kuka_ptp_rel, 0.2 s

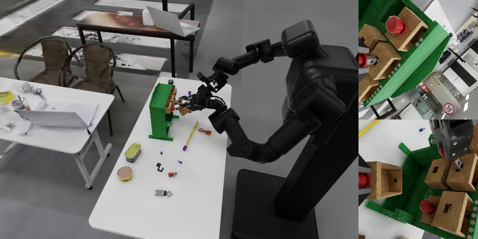R joints -36 -50 55 -108 -67 38 -17, 511 -119 148, 63 43 -65, 56 -83 0, 20. L joints -32 18 -68 -92 77 -30 47, 561 -27 225, 95 -19 -24, 4 -70 71, 20. Camera 330 950 1042, 17 -70 -69, -97 -24 0

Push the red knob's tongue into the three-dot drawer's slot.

R: GRIP(7.6)
L: PTP_REL {A1 -0.19, A2 -0.19, A3 0.14, A4 0.46, A5 0.26, A6 0.13, A7 -0.28}
L: GRIP(17.8)
